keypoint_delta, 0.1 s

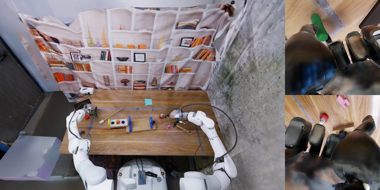R 265 1102 585, -30 94 -18, 52 0 -85, 91, tips 32 -116 241, 30 -226 240, 36 -146 143, 59 -145 137, 72 -151 119. L -444 1225 735, 1 100 0, -9 0 100, 17, tips -41 160 221, -43 193 222, -21 159 126, 2 160 127, 18 171 111. Camera 1289, 1 78 62, 100 -2 0

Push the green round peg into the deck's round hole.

R500500500498500504502500496t500499500i500501500m500500500 L501476500502501482498501516
